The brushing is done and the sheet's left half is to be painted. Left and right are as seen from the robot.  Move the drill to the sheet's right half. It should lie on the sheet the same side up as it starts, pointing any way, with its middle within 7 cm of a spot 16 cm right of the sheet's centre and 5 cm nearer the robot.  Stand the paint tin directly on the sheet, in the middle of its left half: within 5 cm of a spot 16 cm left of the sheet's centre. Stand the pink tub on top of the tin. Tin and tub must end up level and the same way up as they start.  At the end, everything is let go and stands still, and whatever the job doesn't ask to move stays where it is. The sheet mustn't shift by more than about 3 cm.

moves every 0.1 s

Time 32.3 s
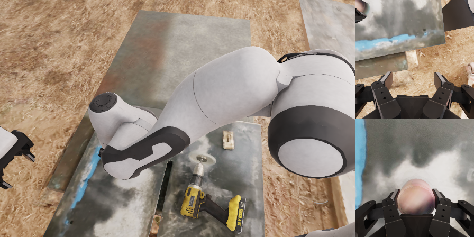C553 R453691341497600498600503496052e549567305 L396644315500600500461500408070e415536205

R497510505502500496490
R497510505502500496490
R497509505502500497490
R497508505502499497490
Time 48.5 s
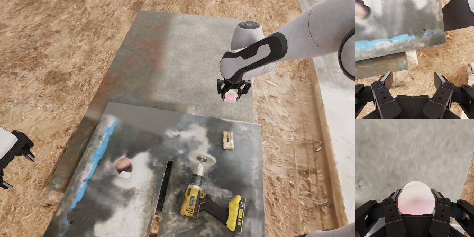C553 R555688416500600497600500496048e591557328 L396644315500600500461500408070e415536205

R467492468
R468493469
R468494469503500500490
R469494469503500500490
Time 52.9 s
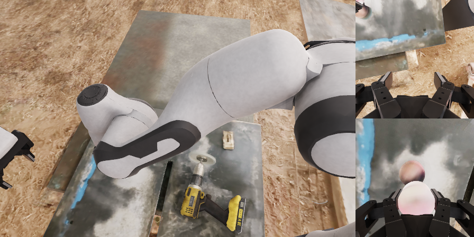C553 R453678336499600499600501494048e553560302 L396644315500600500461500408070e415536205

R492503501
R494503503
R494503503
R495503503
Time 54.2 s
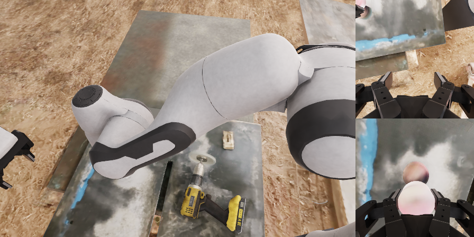C553 R451679337500600500600500495048e552562303 L396644315500600500461500408070e415536205

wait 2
R500501508
R500503518
R500510520
R499516518
R498520513
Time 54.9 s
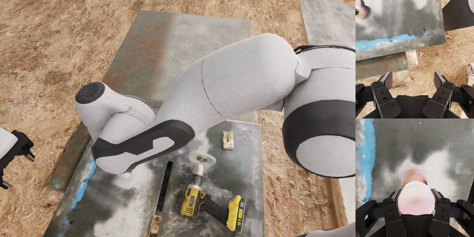C553 R452680341501600501600499493048e551563304 L396644315500600500461500408070e415536205

R496520510
R495515507
R494512505499498502490
R494511504499498502490
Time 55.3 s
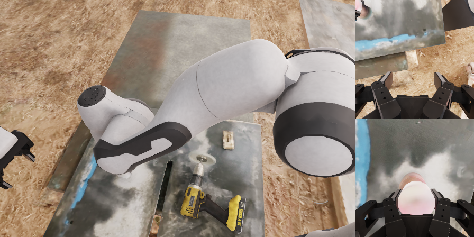C553 R453684342503600500600497493048e550566305 L396644315500600500461500408070e415536205

R494511504499498503490
R494511504500498503490
R494511504500498503490
R494511504500498503490
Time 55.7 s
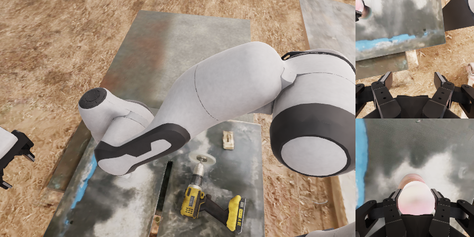C553 R453686342503600500600497493048e549567305 L396644315500600500461500408070e415536205

R494509504500498503490
R493507504500498503490
R493505504500498503490
R493504503500498503490
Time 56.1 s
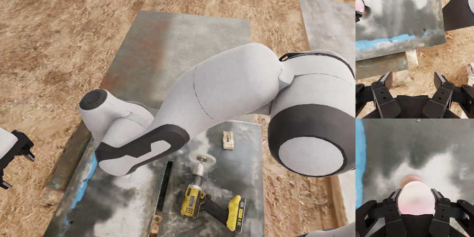C553 R453688342503600500600497493048e549567306 L396644315500600500461500408070e415536205

R493504503500498503490
R493504503499498503490
R494504503499498503490
R496503502
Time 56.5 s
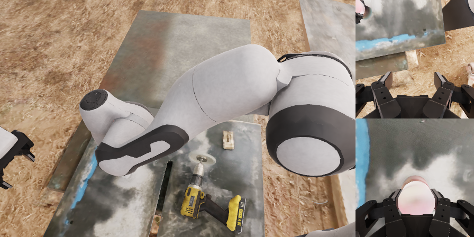C553 R452688343501600500600499494048e548568306 L396644315500600500461500408070e415536205

R498501501
hold
R500498498
R500498497
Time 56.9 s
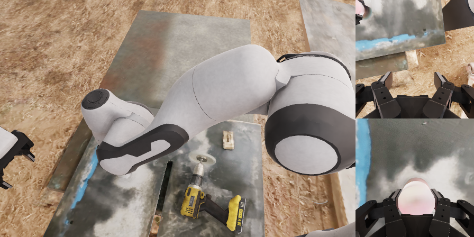C553 R451689344500600500600500495048e548569307 L396644315500600500461500408070e415536205

R500499497
R501499498
R501499498
hold
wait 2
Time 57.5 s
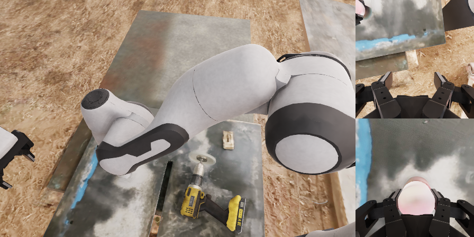C553 R451689343500600500600500495048e549569307 L396644315500600500461500408070e415536205

R501500499500501500528
R501500499500501500528
R501500499500500500528
R501500500500500500520
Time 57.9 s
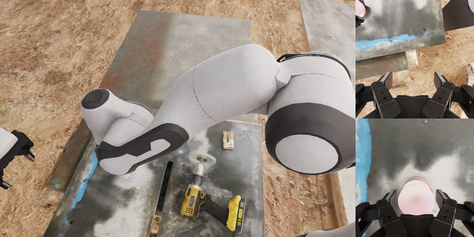C553 R451689343500600499600500495069e549569307 L396644315500600500461500408070e415536205

R502500500500500500511
R502500500
R502500500
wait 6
R501488500
R500478500
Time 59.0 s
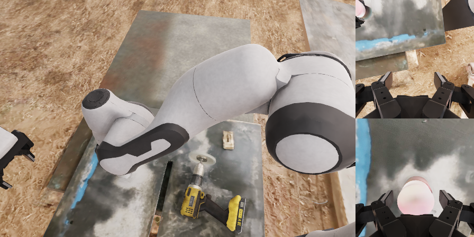C553 R451688343500600499600500495076e549568307 L396644315500600500461500408070e415536205

R503458499
R506443497
R519435491
R531433486
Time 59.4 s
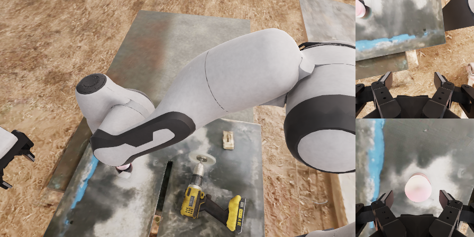C553 R451674344497600500600503494076e553561304 L396644315500600500461500408070e415536205

R538443483499500497500
R541455482499500496500
R535471485500500496500
R528483488500500497500
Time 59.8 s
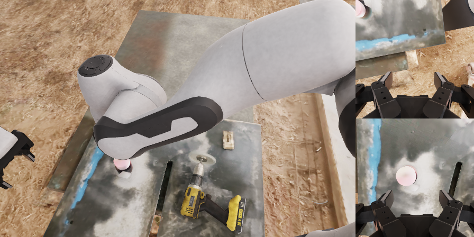C553 R459660340498600501600502494076e562550299 L396644315500600500461500408070e415536205

R519493492
R512498495
R506500497
R503500498
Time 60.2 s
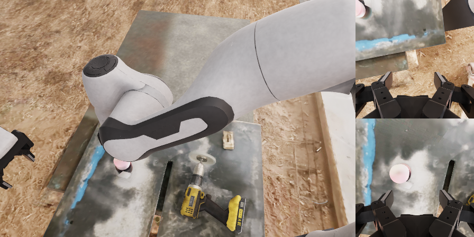C553 R462659338499600501600501494076e565548297 L396644315500600500461500408070e415536205

R501499498
R500498499
R500498499
hold
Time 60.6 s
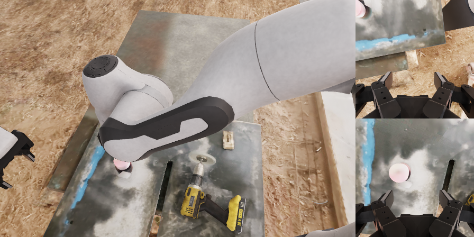C553 R463659338499600500600501494076e565548297 L396644315500600500461500408070e415536205

hold
hold
hold
hold
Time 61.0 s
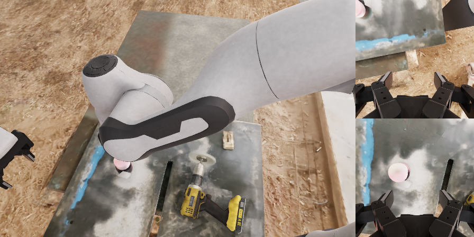C553 R463658338500600500600500494076e565548297 L396644315500600500461500408070e415536205

hold
hold
hold
hold
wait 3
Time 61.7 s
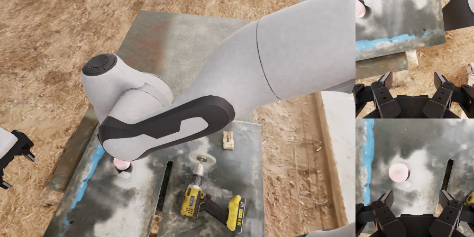C553 R463658338500600500600500494076e565548297 L396644315500600500461500408070e415536205

hold
hold
hold
hold
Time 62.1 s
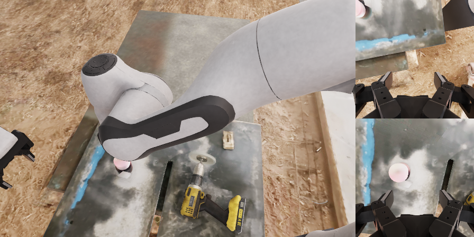C553 R463658338500600500600500494076e565548297 L396644315500600500461500408070e415536205

hold
hold
hold
hold
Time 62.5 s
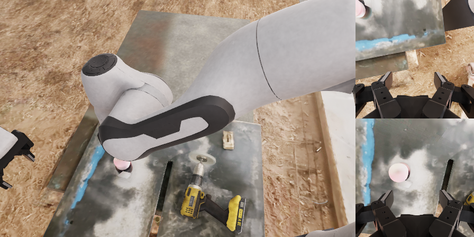C553 R463658338500600500600500494076e565548297 L396644315500600500461500408070e415536205

done
